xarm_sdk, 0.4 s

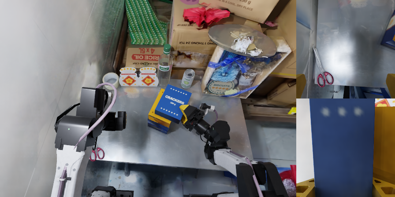R 368 -77 182, 67 74 -1, -1 0 -100, 48. L 278 222 287, 47 3 -88, 2 -100 -2, 93. Camera 53 52 866, 47 3 -88, 5 -100 -1
right.set_servo_cartesian([367.8, -76.5, 181.9, -90.7, 0.4, -42.0])
right.set_gripper_position(435)
left.set_servo_cartesian([277.7, 221.6, 286.9, -178.8, -27.9, 0.7])
left.set_gripper_position(844)

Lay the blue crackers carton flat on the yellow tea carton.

right.set_servo_cartesian([366.3, -75.4, 176.5, -91.3, 1.0, -41.4])
right.set_gripper_position(339)
left.set_servo_cartesian([277.6, 221.5, 286.8, -178.8, -27.9, 0.6])
left.set_gripper_position(848)
